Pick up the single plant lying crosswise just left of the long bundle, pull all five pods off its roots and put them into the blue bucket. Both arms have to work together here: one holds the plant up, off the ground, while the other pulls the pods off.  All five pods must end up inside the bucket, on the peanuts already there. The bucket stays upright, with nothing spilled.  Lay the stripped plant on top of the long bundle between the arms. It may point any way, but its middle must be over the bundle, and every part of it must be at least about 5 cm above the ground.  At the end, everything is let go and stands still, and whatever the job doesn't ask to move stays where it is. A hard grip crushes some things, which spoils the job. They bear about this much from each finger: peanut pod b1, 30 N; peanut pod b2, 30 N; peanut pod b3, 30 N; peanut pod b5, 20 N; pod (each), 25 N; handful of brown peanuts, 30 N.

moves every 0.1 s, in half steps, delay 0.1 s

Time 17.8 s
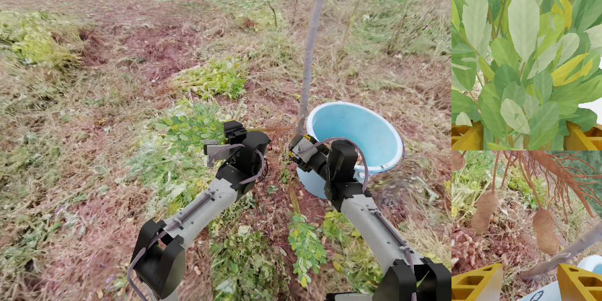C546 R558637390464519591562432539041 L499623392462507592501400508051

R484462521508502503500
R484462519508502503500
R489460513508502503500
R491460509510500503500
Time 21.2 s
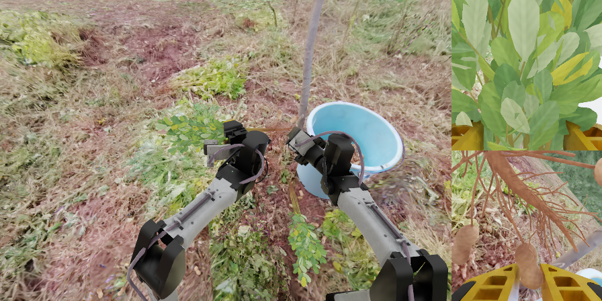C546 R556632393465516592563431536014 L499622392462507592501400508051

R518508501
R522512500
R528516500
R532522501
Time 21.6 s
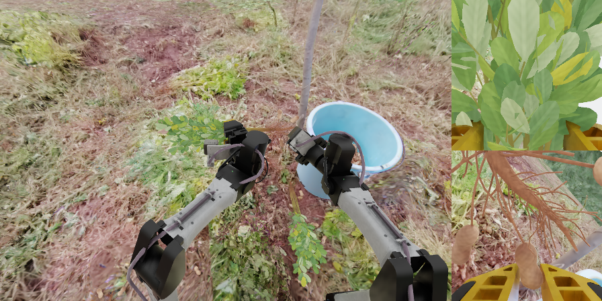C546 R557632393463515592563431536014 L499622392463507593500400507051

R536530501
R540536501 L498504498
R562528503492514501500 L496504498
R586518507488526505500 L496504498
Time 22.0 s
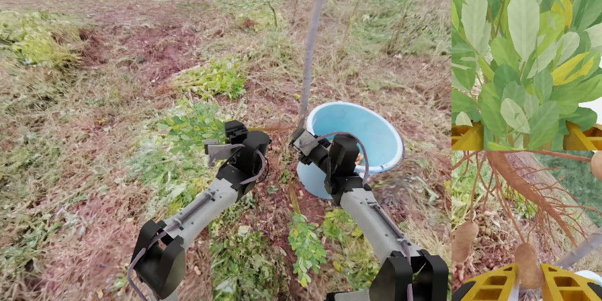C546 R561632394463513592563431535014 L500622392464507593499400507051

R591502511485532509500 L498504500
R589478515487534511500 L498504500
R581458519493532511500 L500504500
R585462521495534512500
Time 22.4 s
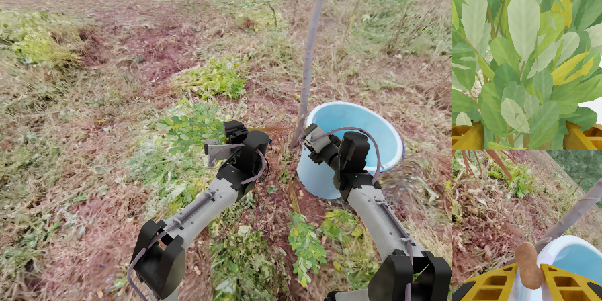C546 R573631396477520595571436530014 L500622391463507593501400508051

R590474523491534513500 L500504500
R590484523489534511500
R594488524491534511500 L500504500
R594490524491534511500 L500504500
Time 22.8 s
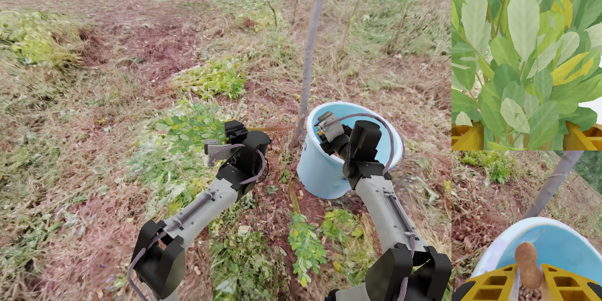C546 R585627400492524597579442521014 L500622391463507592501400508051

R596494524491534511500
R598498524491536511500 L500504500
R601498522489536513500 L500504500
R589500519491534511500 L500504500
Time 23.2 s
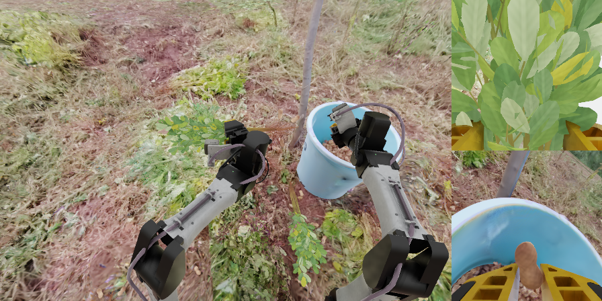C546 R599626404506530595585448511014 L500622391463507592501400508051

R591506517491538513500
R591514515489542515500 L500504500
R593532512483544515500
R592544507481542514500
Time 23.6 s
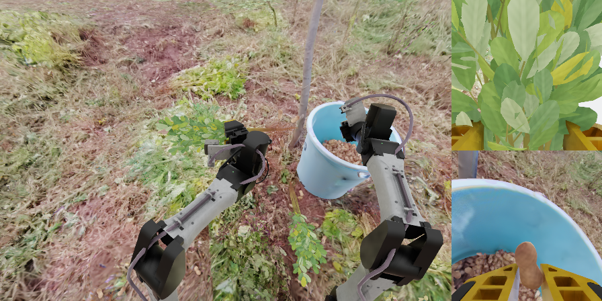C546 R611628408521538590589454498014 L500622391463507592501400508050

R580562500473530514500
R569572496467520515500
R550552496475510510500
R535554495479506508500
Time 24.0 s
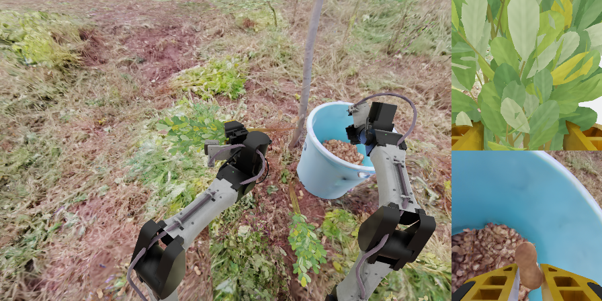C546 R621640408528556578592460495014 L500623391463507592501400508050

R525562490477502510500
R521570488475502512500
R519582487473500512500
R513586487473500512500
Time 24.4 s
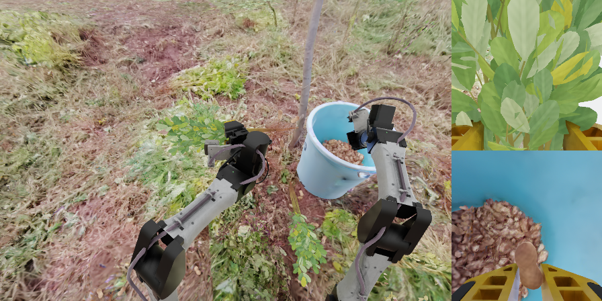C546 R623651406527567569593464499014 L500623391463507592501400508050

R507588485473498512500
R505590484471498514500
R506596480469498514500
R507596483469500514500
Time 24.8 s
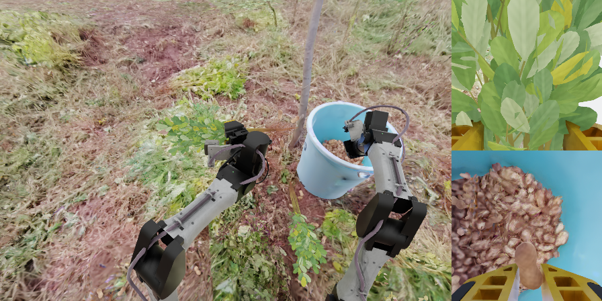C546 R623665404522579556595470504014 L500623391463507592501400508050

R507592483471500514500
R507586483473500514500
R507580483475500514500
R507558489481500511500
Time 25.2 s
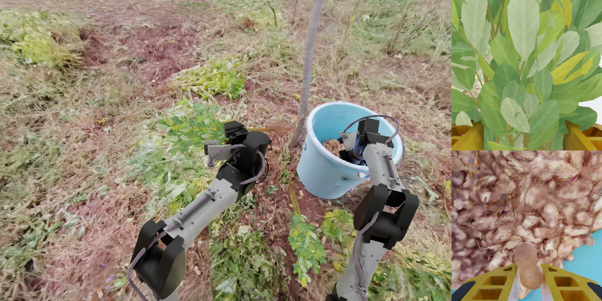C546 R622679401518589542597477508014 L500622391463507592501400508050

R507548491485500511500
R507542491487500509500
R507542489487500509500
R505542488487500509500
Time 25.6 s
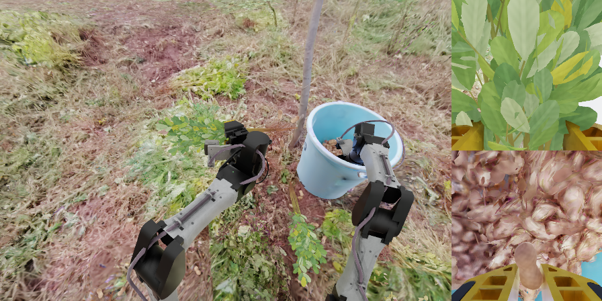C546 R622686400515593534598481510014 L500622391463507592501400508050

R507536491489500509500
R507530491491500507500
R507526493493500507500
R507524491491500507500
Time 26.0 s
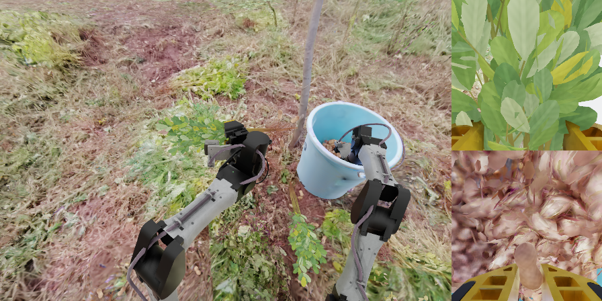C546 R622690399513594530598483511014 L500622391463507592501400508050

R507526491491500507500
R507526491491500507500
R507520493494500505500
R507514493498500506500
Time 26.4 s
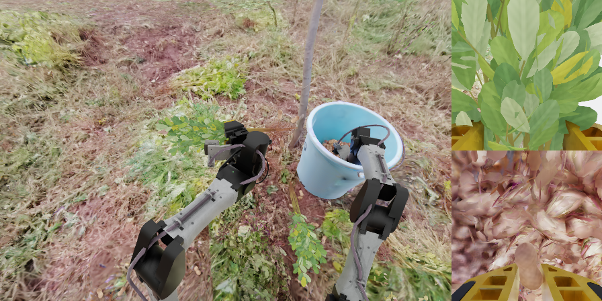C546 R622693398512596527598484511014 L500622391463507592501400508050

R507510493
R507510493
R507510493
R507510493
R504510494
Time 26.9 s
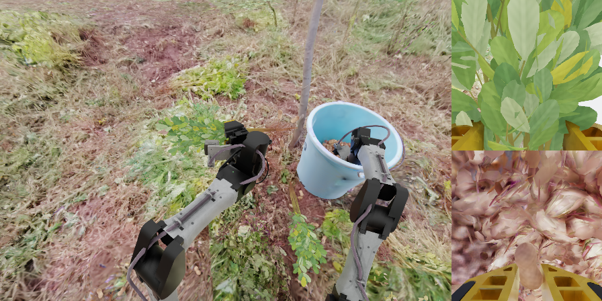C546 R623693398511596527598485511014 L500622391463507592501400508050

R500510494
R496510496
R496510496
R498510496
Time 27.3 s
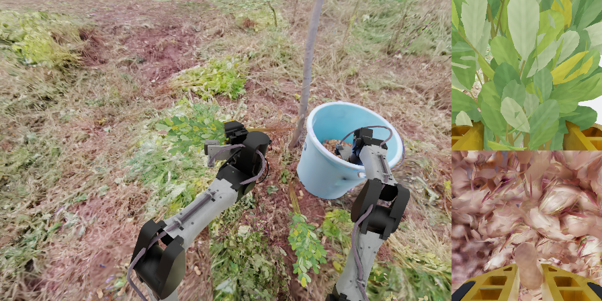C546 R623693398510596527599487511014 L500622391463507592501400508050

R498506498
R500506498
R500506498
R500504498
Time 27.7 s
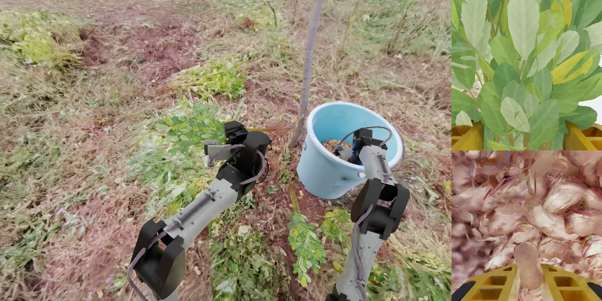C546 R623694397510596526598487511014 L500622391463507592501400508050

hold
hold
hold
R500496502500500500524
R500492500500500500524
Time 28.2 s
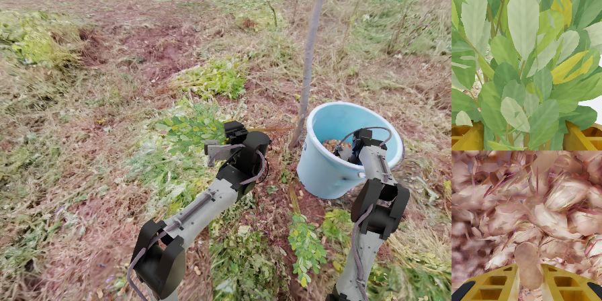C546 R623694397510596526598487511025 L500622391463507592501400508050

R501462508510500495513
R503428514521500492500
R504386520535500487500
R502348520546500482500
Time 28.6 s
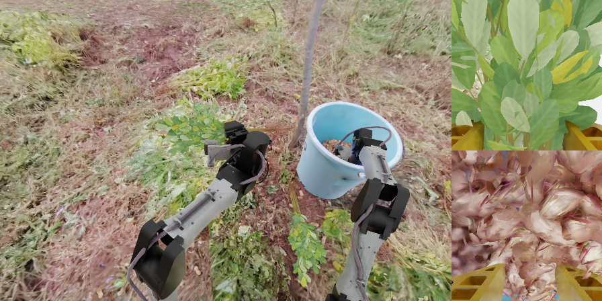C546 R624692400511594531598485511037 L500622391463507592501400508050

R500316520554500478500
R497354510539500485500
R496366506535500485500
R495370512537500485500
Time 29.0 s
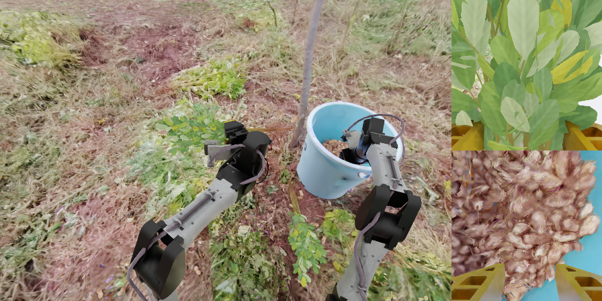C546 R625671403519583552596474506037 L500622391463507592501400508050

R497350516546500482500
R489332509552500480500
R482328503552500478500
R467348491550500480500
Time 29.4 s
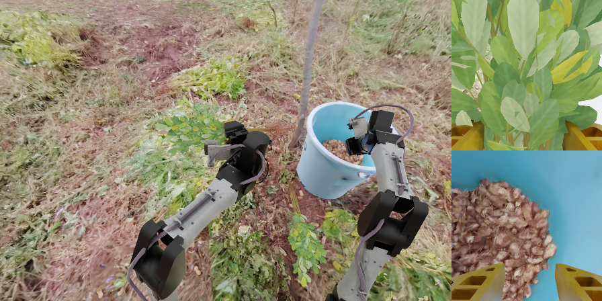C546 R626652408526565571594465498037 L500622391463507592501400508050

R455366488550500482500
R436386473541494489500
R425396464537488495500
R415412455528482502500
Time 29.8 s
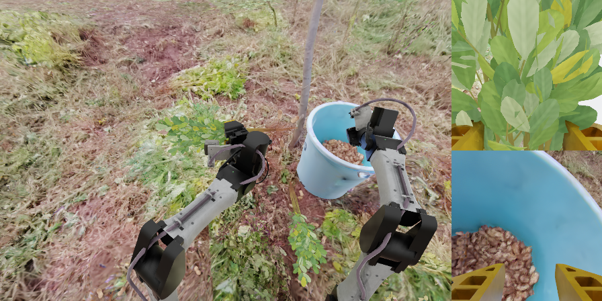C546 R619637408528545585590458493037 L500622391463507592501400508050

R408426450523478508500
R402438452519472510500
R423448464515478509500
R423458464515480509500
